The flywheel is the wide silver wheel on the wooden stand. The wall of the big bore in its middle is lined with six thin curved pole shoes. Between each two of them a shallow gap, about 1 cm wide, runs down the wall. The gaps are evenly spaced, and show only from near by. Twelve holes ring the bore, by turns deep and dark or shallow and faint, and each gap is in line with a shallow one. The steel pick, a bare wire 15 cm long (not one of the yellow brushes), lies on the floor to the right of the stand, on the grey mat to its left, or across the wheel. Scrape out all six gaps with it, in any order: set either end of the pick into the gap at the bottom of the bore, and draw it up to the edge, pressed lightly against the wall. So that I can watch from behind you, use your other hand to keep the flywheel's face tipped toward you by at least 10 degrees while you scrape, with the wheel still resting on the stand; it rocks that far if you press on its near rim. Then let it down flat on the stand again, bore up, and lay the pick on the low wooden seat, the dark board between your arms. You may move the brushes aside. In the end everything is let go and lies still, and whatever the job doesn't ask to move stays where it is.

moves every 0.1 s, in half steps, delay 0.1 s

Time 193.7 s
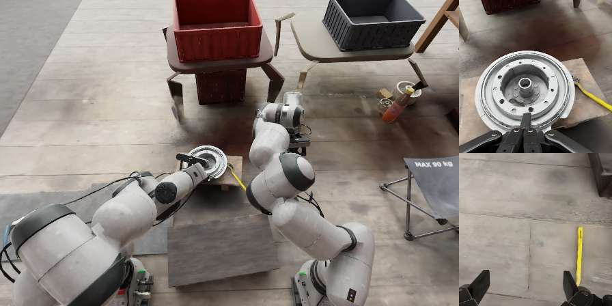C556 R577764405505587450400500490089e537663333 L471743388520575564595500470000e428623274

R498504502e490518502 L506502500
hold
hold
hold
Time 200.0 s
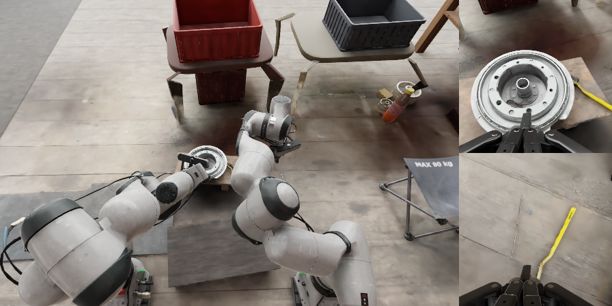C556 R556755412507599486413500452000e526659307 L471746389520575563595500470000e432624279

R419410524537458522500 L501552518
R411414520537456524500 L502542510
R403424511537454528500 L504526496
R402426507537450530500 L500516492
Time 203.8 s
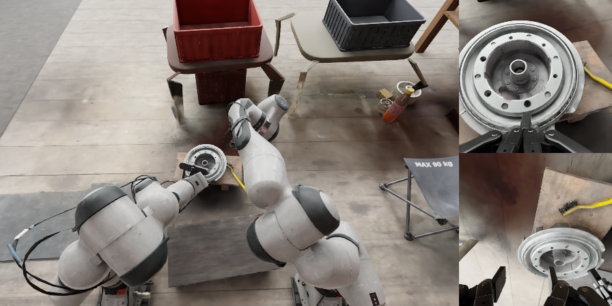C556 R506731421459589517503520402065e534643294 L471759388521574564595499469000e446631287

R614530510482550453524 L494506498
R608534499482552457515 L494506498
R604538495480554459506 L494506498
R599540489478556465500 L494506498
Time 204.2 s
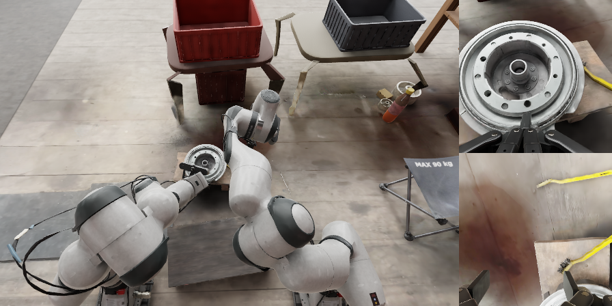C556 R533740421500599510464509407089e525655296 L471759388521574564595499469000e446631287

R595542487476556469500 L494506498
R593546483473558473500 L494506498
R589550480473560475500 L494506498
R583552476473562481500 L494506498
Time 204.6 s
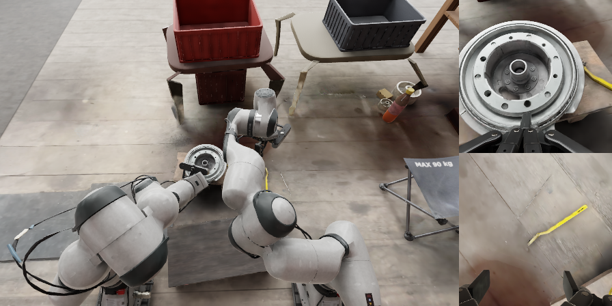C556 R552748416518598489431504427089e523664306 L471759388521574564595499469000e446631287

R581552474473562485500 L494506498
R577550474475560489500 L494506498
R575552474474558491500e528544585 L494506498
R559548475478548495500e526538571 L494506498
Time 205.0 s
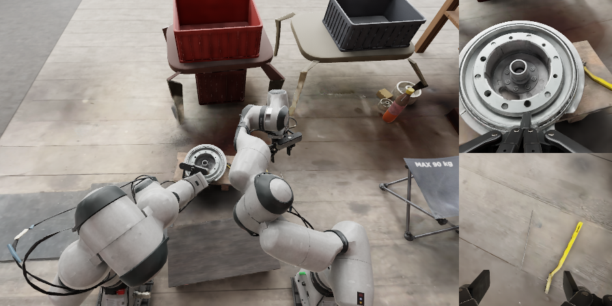C556 R570759409515591461406501467089e527671322 L471759388521574564595499469000e446631287

R545542482482540497500 L494506498
R523524489490526500500 L494506498
R512514495494516502500 L494506498
R502508500498506500500 L494506498
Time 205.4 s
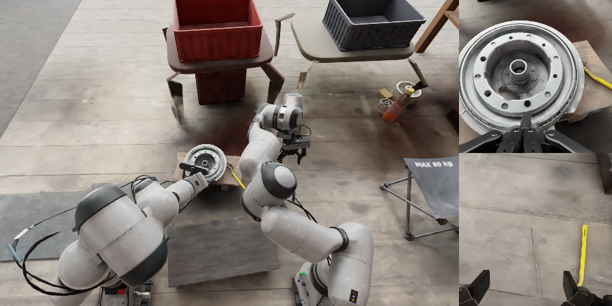C556 R578765405506587450401500488089e531675332 L471759388521574564595499469000e446631287

R498506502 L494506498
R496504504 L494506498
R498504502 L494506498
L494506498
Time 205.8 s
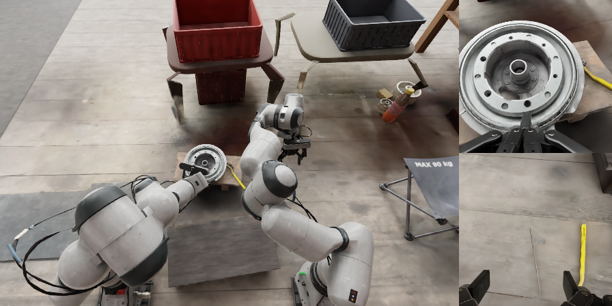C556 R578765405506586450401500488089e532676333 L471759388521574564595499469000e446631287

L494506498
L494506498
L494506498
L494506498
L494506498
L494506498
L494506498
L494506498
R498510496500498500460 L494506498
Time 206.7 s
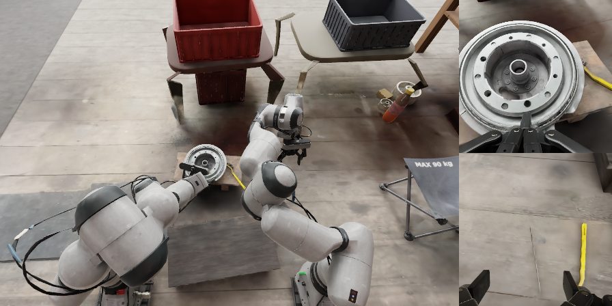C556 R577766406506586450401500488089e531676333 L471759388521574564595499469000e446631287

R496520492500494500460 L494506498
R495546486500488498460 L494506498
R493564482502482498460 L494506498
R495572482502484500460 L494506498
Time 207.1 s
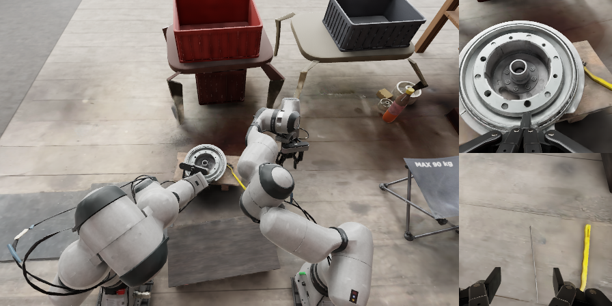C556 R576774404511586451402500479058e529679331 L471759388521574564595499469000e446631287

R497566484500488500467 L494506498
R498550494500494502476 L494506498
R498542498500496500486 L494506498
R498526500500498500495 L494506498
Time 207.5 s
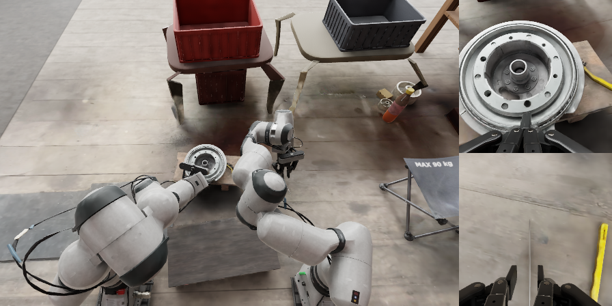C556 R576786401514586452404500474024e527685329 L471759388521574564595499469000e446631287

R500516500 L494506498
R500504502 L494506498
L494506498
L494506498
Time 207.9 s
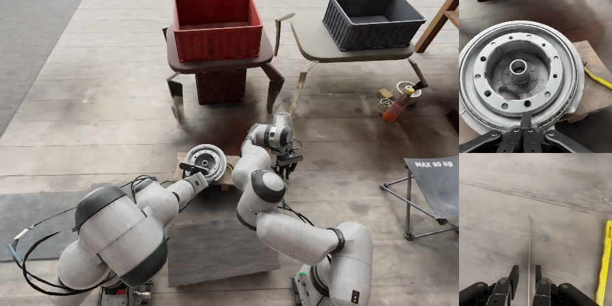C556 R576788401514586452404501473025e526686329 L471759388521574564595499469000e446631287

L494506498
L494506498
L494506498
L494506498
L494506498
L494506498
L494506498
L494506498
L494506498
L494506498
R500506498 L494506498
R500512496 L494506498
R500514498 L494506498
R502512500 L494506498
R502510500 L494506498
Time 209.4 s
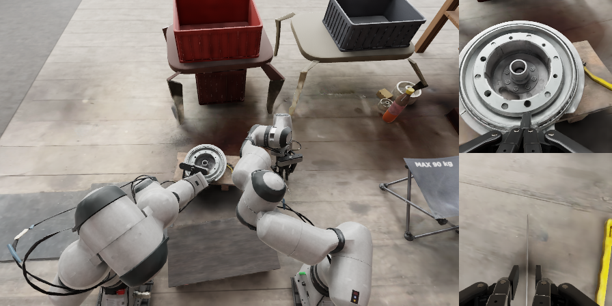C556 R575790400514586451404500473025e527686330 L471759388521574564595499469000e446631287

R502510500 L494506498
R502508502 L494506498
R502506502502500500475 L494506498
R502506502502500500475 L494506498
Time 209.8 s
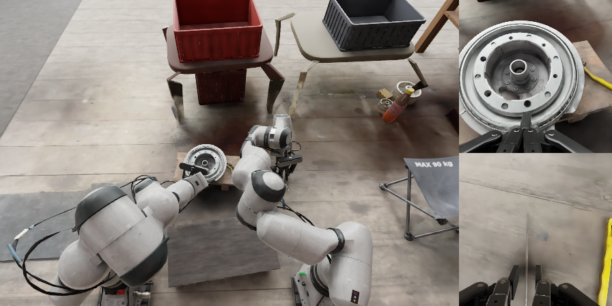C556 R575791400514586451404500473022e527687330 L471759388521574564595499469000e446631287

R502506500500500500479 L494506498
R500506500500500500488 L494506498
R500506500 L494506498
R500506500 L494506498
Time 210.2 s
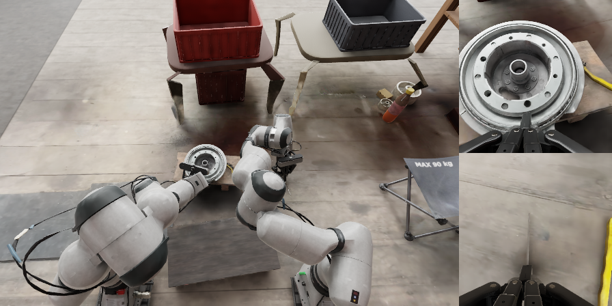C556 R576790401513586452404500474003e527686330 L471759388521574564595499469000e446631287

R500506500 L494506498
R500506500 L494506498
R500506500 L494506498
R500506500 L494506498
R500506500 L494506498
R500506500 L494506498
R500506500 L494506498
R500506500 L494506498
R500506500 L494506498
R500506500 L494506498
R500506500 L494506498
R500506500 L494506498
R500506500 L494506498
R500506500 L494506498
R500506500 L494506498
R500506500 L494506498
R500506500 L494506498
R500506500 L494506498
R500502500 L494506498
R500500500 L494506498
R500490500 L494506498
R500482500 L494506498
R500468500 L494506498
R500460498 L494506498
R502466496 L494506498
R502474496 L494506498
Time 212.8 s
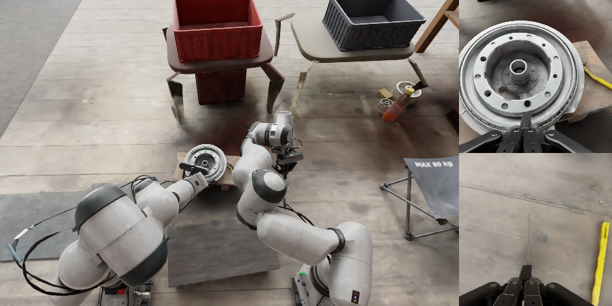C556 R575784401513587452403500474003e527684329 L471759388521574564595499469000e446631287

R504488496 L494506498
R502494498 L494506498
R502496498 L494506498
R502496498 L494506498
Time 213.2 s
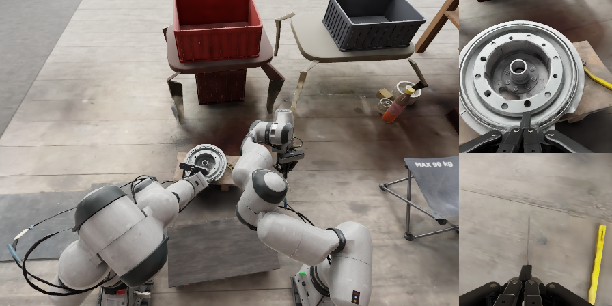C556 R575783401513586452404500474003e526683329 L471759388521574564595499469000e446631287

R502496498 L494506498
R502496498 L494506498
R500496498 L494506498
L494506498
L494506498
L494506498
L494506498
L494506498
L494506498
R498488502502498502498 L494506498
R496474502 L494506498
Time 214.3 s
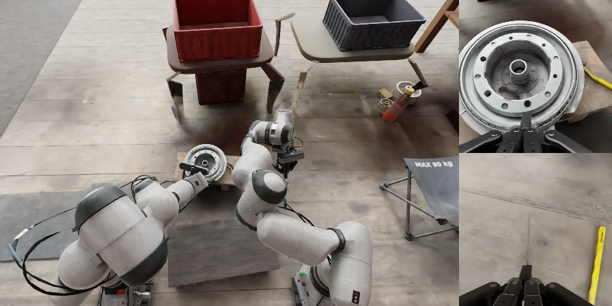C556 R575782401513587452404500473003e526682327 L471759388521574564595499469000e446631287

R474446509508486504498 L494506498
R453428514512476507498 L494506498
R427414516520466509498 L494506498
R417414516523458511498 L494506498
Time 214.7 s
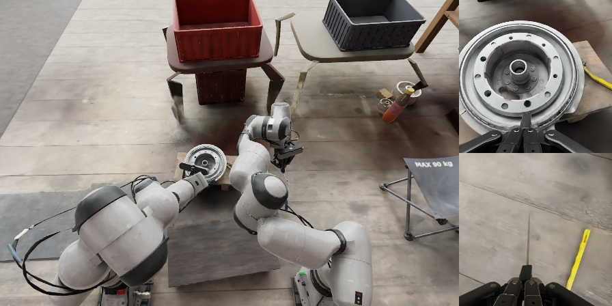C556 R566768404516591462410497457003e524674319 L471759388521574564595499469000e446631287

R411418518527454515498 L494506498
R409422514527454519498 L494506498
R407426511527454525498 L494506498
R405426511527452527498 L494506498
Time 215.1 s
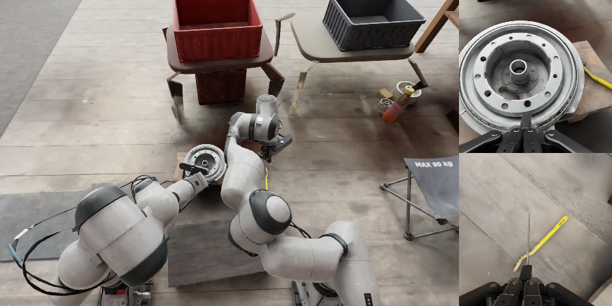C556 R546750408511598486432498427003e522663301 L471759388521574564595499469000e446631287

R399428509527452529498 L494506498
R396430505528452533498 L494506498
R394436501528454539498 L494506498
R392438499528454543498e532452452 L494506498
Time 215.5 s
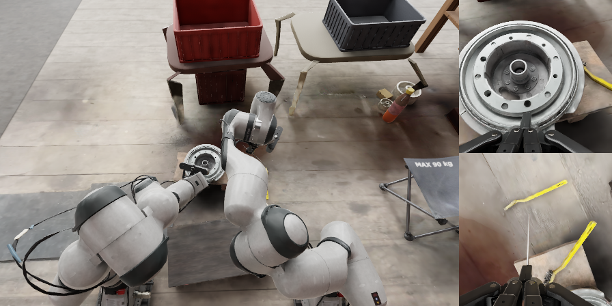C556 R519733409482598508468502405003e527650286 L471759388521574564595499469000e446631287

R388446496528456547498e536454464 L494506498
R386452498528458549498 L494506498
R388468496527460551498 L494506498
R386476496525462553498 L494506498
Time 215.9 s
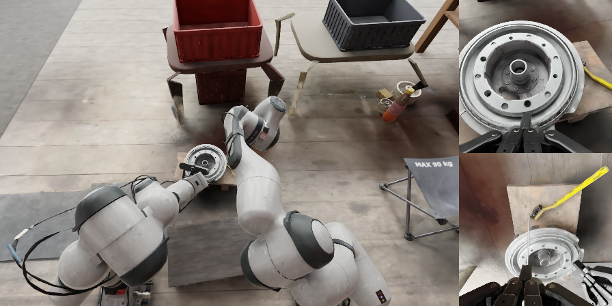C556 R495723408444582514497515401003e535641284 L471759388521574564595499469000e446631287

R390496499523464555498 L494506498
R392508503521464555498 L494506498
R413524510516470545498 L494506498
R429534513512476535498 L494506498
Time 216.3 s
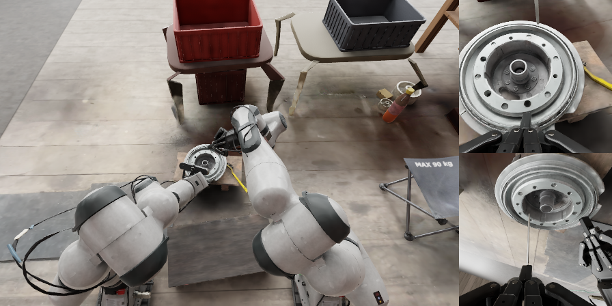C556 R475725407416555506513530405003e538638293 L471759388521574564595499469000e446631287

R456534508507486520498 L494506498
R476530507503494510498 L494506498
R492508506 L494506498
R496498506 L494506498
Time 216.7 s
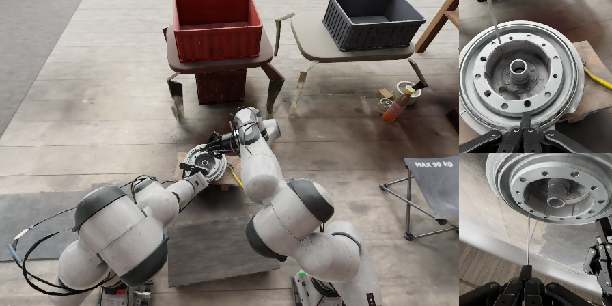C556 R470730408413548503515533407003e536642300 L471759388521574564595499469000e446631287

L494506498
L494506498
L494506498
L494506498
L494506498
L494506498
L494506498
L494506498
L494506498
L494506498
L494506498
L494510498
L494514496
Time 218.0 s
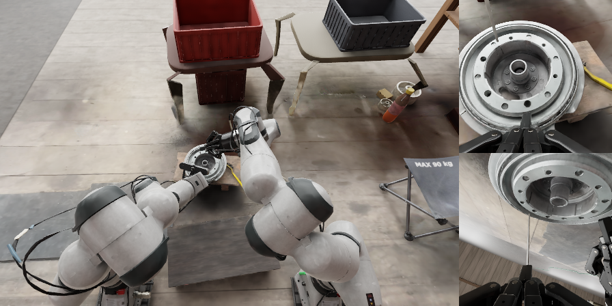C556 R470730408412548503515533407003e536642300 L471759388521574564595499469000e446631287

L494512496
L494510498
L494510498
L494510498
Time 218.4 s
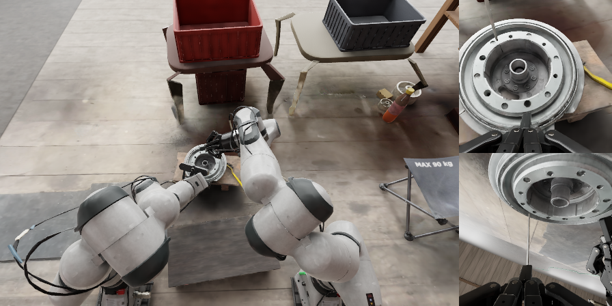C556 R470730408412548503515533407003e536642300 L471760387522574564595499469000e446632287

L494510498
L494510498
L494510498
L494510498
L494510498
L494510498
L494510498
L494510498
L494510498
R500508496502498500498 L494510498
R498516494506498498498 L494510498
R500526498 L494510498
R500530502 L494510498
R502536508 L494510498
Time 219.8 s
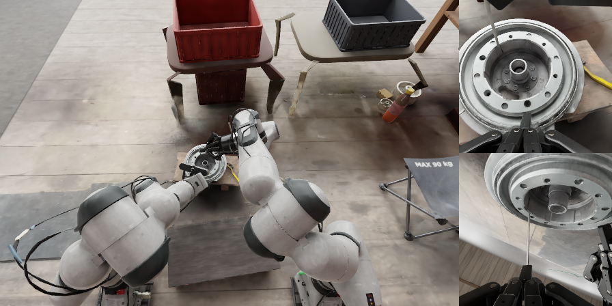C556 R470735408413549504516535408003e534644301 L471760387522574564595499469000e446632287

R501538512 L494510498
R499532512 L494510498
R496526510 L494510498
R494510510 L494510498
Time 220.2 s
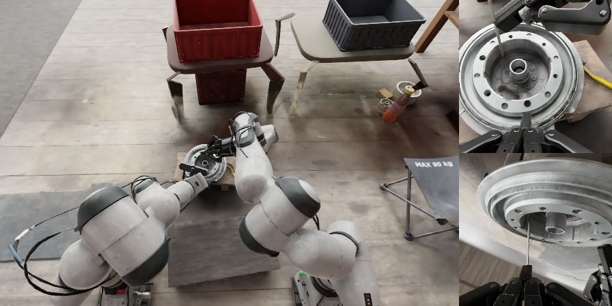C556 R470742410413549504516535408003e531648304 L471760387522574564595499469000e446632287

R496504510 L494510498
R498496508 L494510498
L494510498
R498494500 L494510498
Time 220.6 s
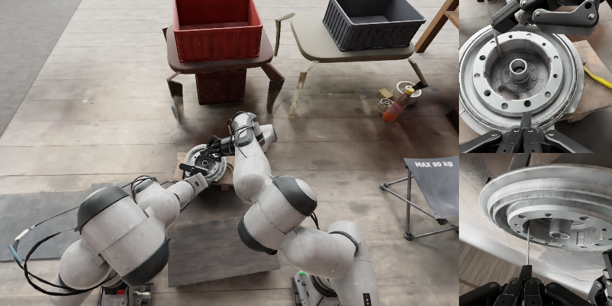C556 R469742411413549503516535408003e531650305 L471760387522574564595499469000e446632287

R498490500 L494510498
R498484500 L494510498
R498480498 L494510498
R498478498 L494510498
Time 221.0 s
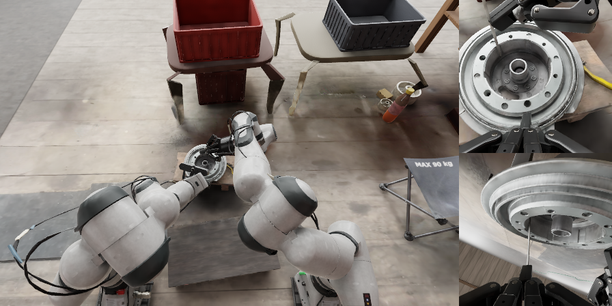C556 R469740412413549503516535408003e531649304 L471760387522574564595499469000e446632287

R498482496 L494510498
R500482496 L494510498
R500482496 L494510498
R500482496 L494510498
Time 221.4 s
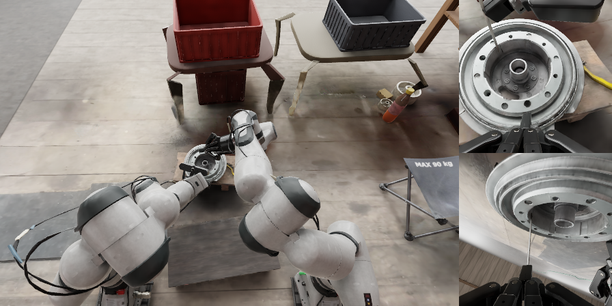C556 R468737411413549503516536408003e532648303 L471760387522574564595499469000e446632287

R500482498 L494510498
R500482498 L494510498
R500480496 L494510498
R499484488504496506498 L494510498
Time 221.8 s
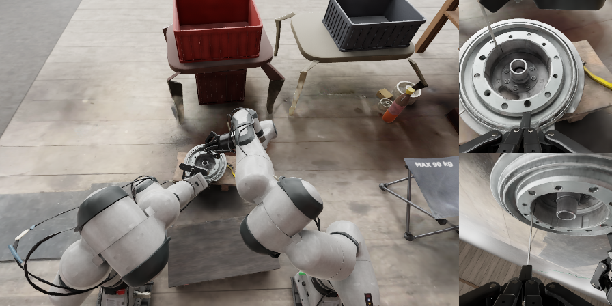C556 R468734411412548503517536408003e533646303 L471760387522574564595499469000e446632287

R499488480505492512497 L494510498
R499498474497492512497 L494510498
R499502478490496509497 L494510498
R493500482490496507497 L494510498
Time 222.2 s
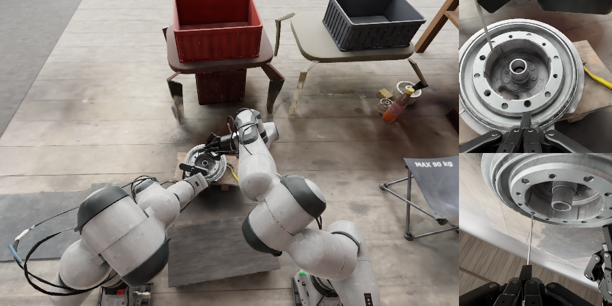C556 R467733407409542498518535408003e534645304 L471760387522574564595499469000e446632287

R495500484492498508498 L494510498
R497500488494498506498 L494510498
R499500486492498504498 L494510498
R497498484490498502498 L494510498
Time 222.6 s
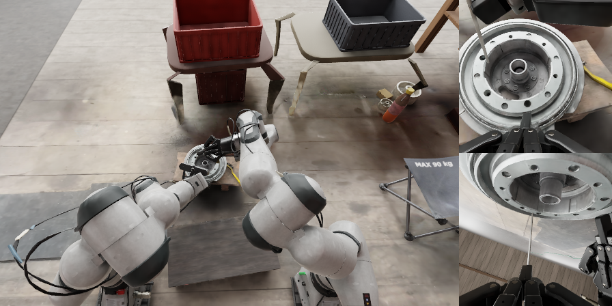C556 R466734404408538495518530406003e534645305 L471760387522574564595499469000e446632287

R499500486490498502497 L494510498
R500498492 L494510498
R502500496 L494510498
L494510498
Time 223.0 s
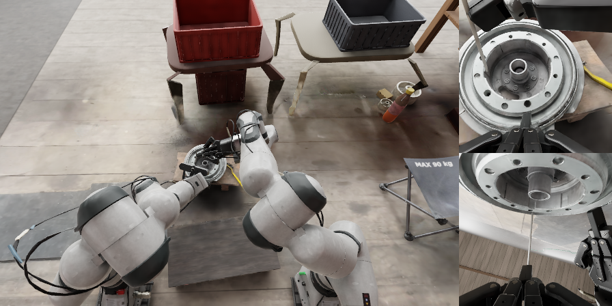C556 R466734402408537492518526405003e535645306 L471760387522574564595499469000e446632287

R500498496 L494510498
L494510498
L494510498
L494510498
L494510498
L494510498
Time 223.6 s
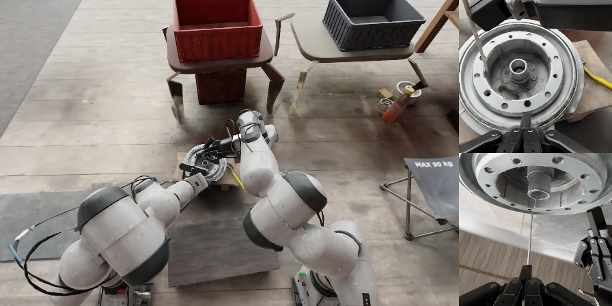C556 R466734402408537492519526405003e535645306 L471760387522574564595499469000e446632287

L494510498
L494510498
L494510498
L494510498
R500510502502500502498 L494510498
R500520504504500502498 L494510498
R500536508 L494510498
R499542512 L494510498
R495536512 L494510498
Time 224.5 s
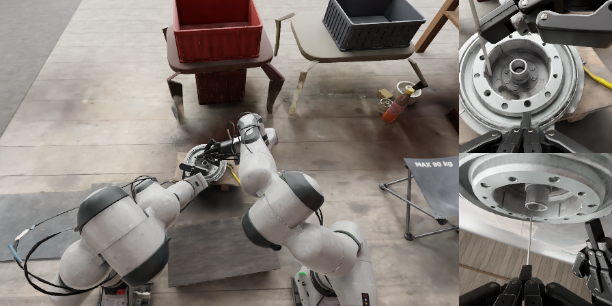C556 R467741403407537493518528406003e533648308 L471760387522574564595499469000e446632287

R493528512 L494510498
R490514505 L494510498
R488506503 L494510498
R490500503 L494510498
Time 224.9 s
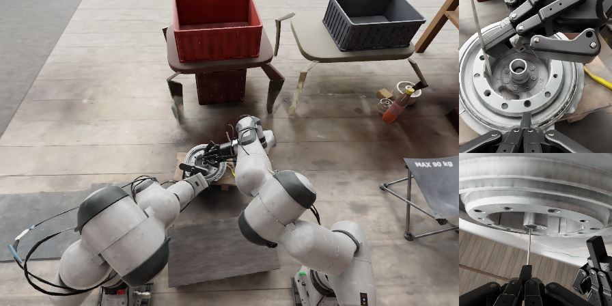C556 R465743404407537492519528406003e531651310 L471760387522574564595499469000e446632287

R494500504 L494510498
R496496502 L494510498
R496492502 L494510498
R494486500 L494510498
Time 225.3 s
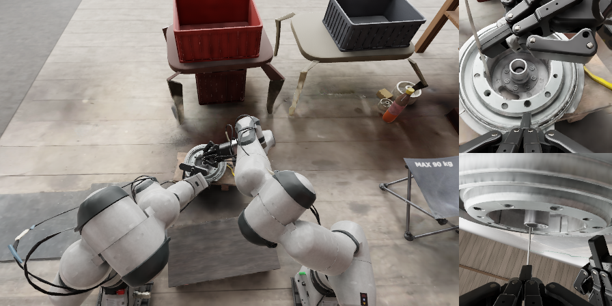C556 R465743404407537493519528406003e532651309 L471760387522574564595499469000e446632287

R494482500 L494510498
R496484498 L494510498
R498486498 L494510498
R498484498 L494510498
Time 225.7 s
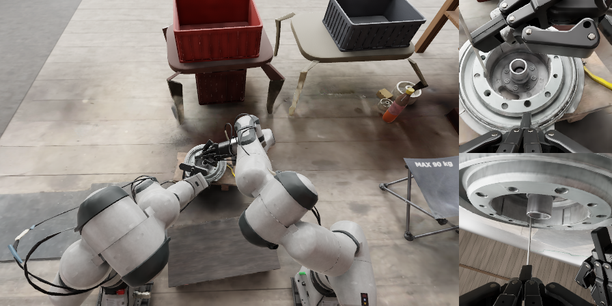C556 R464740403407536493518528406003e532649308 L471760387522574564595499469000e446632287

R498484498 L494510498
R496484498 L494510498
R498486496 L494510498
R498486496 L494510498
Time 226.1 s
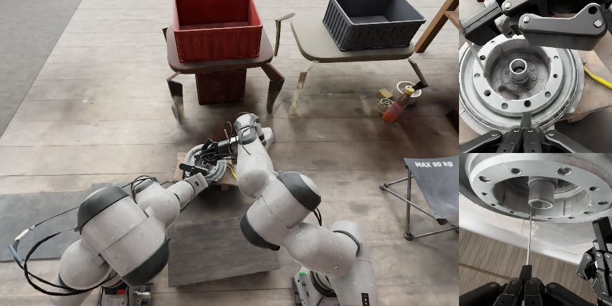C556 R463737403407537493518528406003e533648307 L471760387522574564595499469000e446632287

R498484498 L494510498
R504488492494498508498 L494510498
R513490487489498513498 L494510498
R521496485486498507498 L494510498
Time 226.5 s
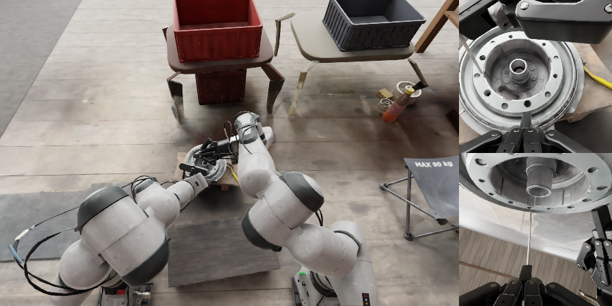C556 R464735401406532490518525405003e534646307 L471760387522574564595499469000e446632287

R519498487486500499498 L494510498
R507498484488500493498 L494510498
R509502488490502496498 L494510498
R508500490492500496498 L494510498
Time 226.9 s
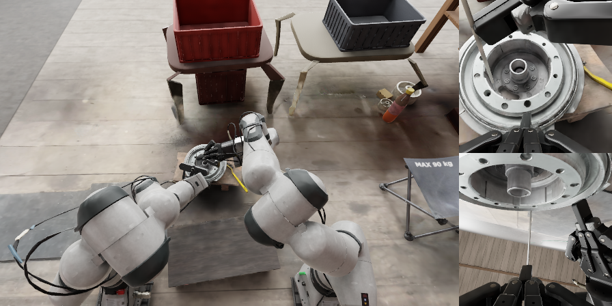C556 R467735398406533488518516403003e536644307 L471760387522574564595499469000e446632287

R510498493492500496498 L494510498
R510498493492500492498 L494510498
R510500491492500492498 L494510498
R504500494496500496498 L494510498
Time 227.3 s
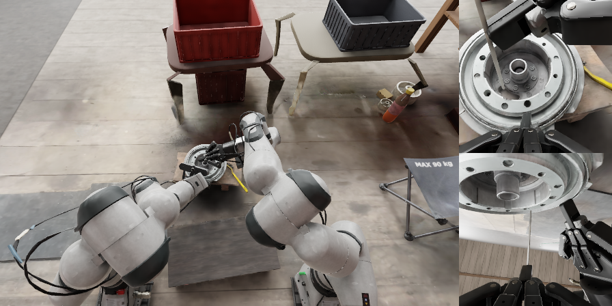C556 R469735396408537486519510402003e537643306 L471760387522574564595499469000e446632287

L494510498
L494510498
L494510498
L494510498
L494510498
L494510498
L494510498
L494510498
L494510498
L494510498
L494510498
L494510498
R502512504496502500498 L494510498
R502524506494502500498 L494510498
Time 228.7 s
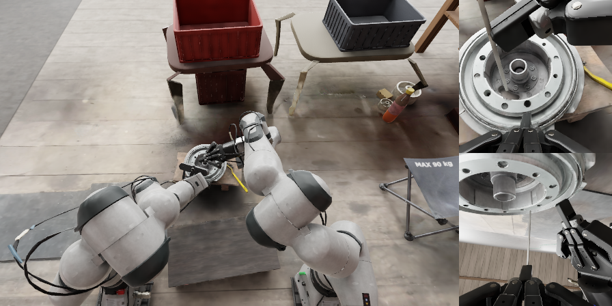C556 R469735396408537486518509402003e536644307 L471760387522574564595499469000e446632287

R500536506 L494510498
R498540506 L494510498
R498534504 L494510498
R496530502 L494510498
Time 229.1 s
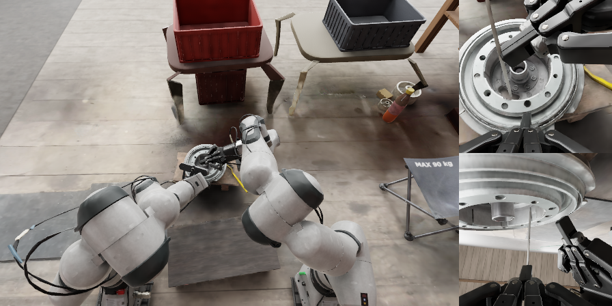C556 R469744397408537486518507402003e534648309 L471760387522574564595499469000e446632287

R494514498 L494510498
R492506494 L494510498
R494500494 L494510498
R498500496 L494510498
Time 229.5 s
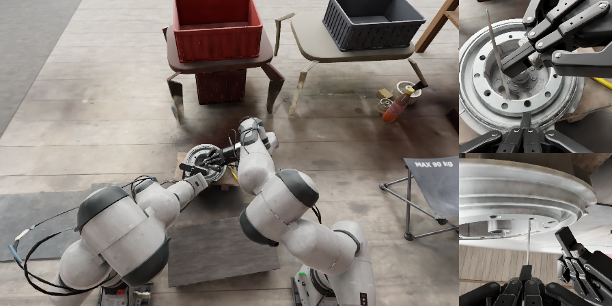C556 R468745397408537486518507402003e533649310 L471760387522574564595499469000e446632287

R498494496 L494510498
R498490494 L494510498
R498484492 L494510498
R498486492 L494510498
R498486492 L494510498
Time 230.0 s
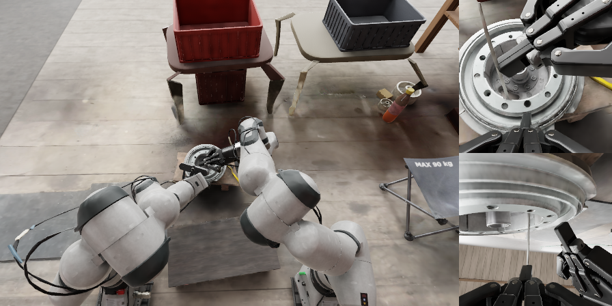C556 R468743396408536486518507402003e533648308 L471760387522574564595499469000e446632287

R498486492 L494510498
R498484492 L494510498
R498484492 L494510498
R500486492 L494510498
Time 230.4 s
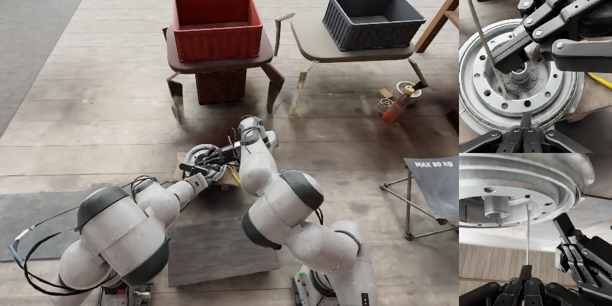C556 R468740395408536486518507402003e534646307 L471760387522574564595499469000e446632287

R500486492 L494510498
R500484492 L494510498
R498484492 L494510498
R508486494492502502498 L494510498
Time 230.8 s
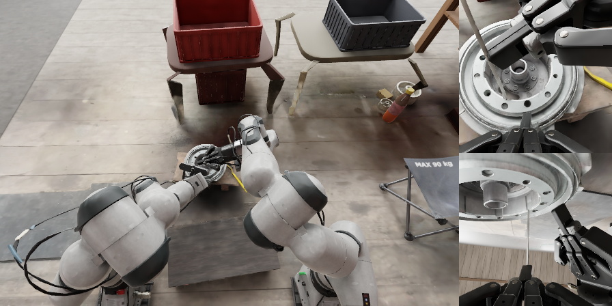C556 R467737394408536486518506402003e536644306 L471760387522574564595499469000e446632287

R518486499486504503498 L494510498
R528490501490502496498 L494510498
R524492501497500488498 L494510498
R514494499499500486498 L494510498
